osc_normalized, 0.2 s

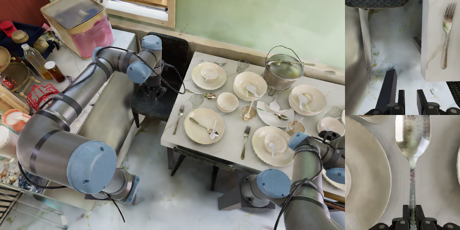R 142 -628 92, 9 -3 -100, -38 -92 0, 11. L 375 149 233, -14 4 -99, -27 -96 0, 19. Camera -177 30 1049, 49 2 -87, 5 -100 0

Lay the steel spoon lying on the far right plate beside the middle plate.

[-0.002, 0.004, -0.072, -0.007, 0.004, 0.087, 1.00, 0.000, 0.000, 0.000, 0.000, 0.000, 0.000, 0.57]
